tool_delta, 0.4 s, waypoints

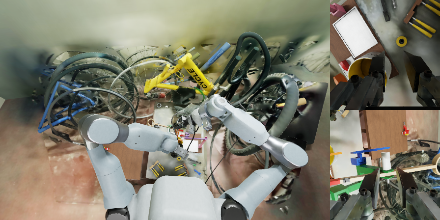R 40 860 321, -71 69 -10, -70 -71 8, 24. L 89 1022 203, 28 96 2, -56 18 -81, 23. Camera 1187, -1 89 46, 100 1 0

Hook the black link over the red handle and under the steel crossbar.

R500500500500500500501 L563480629491523463498
